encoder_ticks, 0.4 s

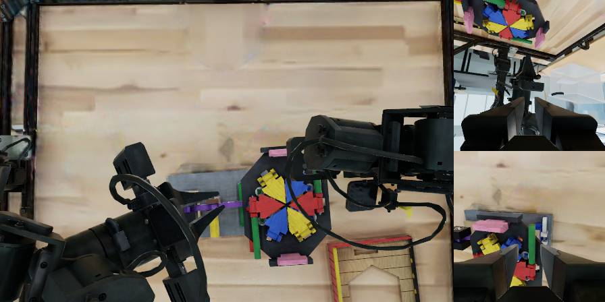R joints -5 88 86 -73 -1 -99, 27 -139 221, -1 26 -97, 6 -96 -26, 25. L joints -16 93 102 -52 -31 -27, -33 30 360, 32 -76 -57, 91 41 -3, 13. Camera 3 -4 870, 5 3 -100, 0 -100 -3
1988,3045,3025,1218,2032,925,25,1862,3101,3207,1460,1692,1739,13

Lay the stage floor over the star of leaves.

2020,3048,3017,1208,2036,891,26,1861,3097,3211,1455,1691,1736,12
